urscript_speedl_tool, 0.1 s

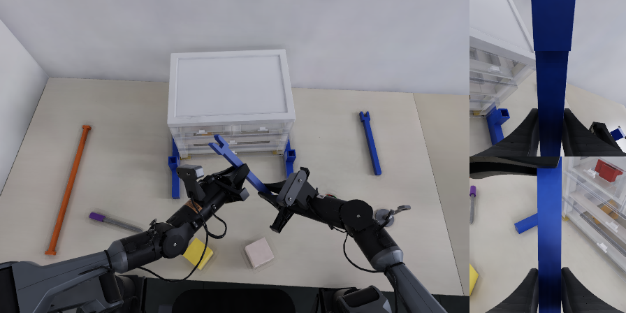R 75 699 225, -74 52 42, 50 0 87, 16. L 13 634 256, 64 20 74, 62 -69 -36, 16. Camera 937, 0 91 41, 100 0 0

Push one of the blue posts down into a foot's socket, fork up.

speedl(in_tool([0.000, 0.000, 0.000, 0.00, 0.00, 0.00]), a=5) # right
rq_move(255) # right
speedl(in_tool([0.004, -0.003, -0.002, 0.03, 0.03, 0.01]), a=5) # left
rq_move(255) # left
